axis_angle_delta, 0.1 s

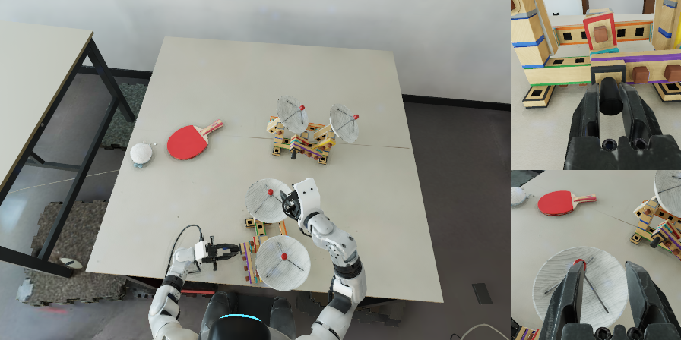R 402 -91 311, 80 46 -39, 50 -87 -1, 35. L 285 57 65, 22 -97 -2, -97 -22 -1, 18. Camera 65 -12 1050, 47 2 -88, 6 -100 1

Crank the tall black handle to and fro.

right position: 0.0 0.0 0.0; gripper: 3.6
left position: 1.0 0.7 0.1; rotation: 0.26 0.22 0.94 1.1; gripper: 0.0
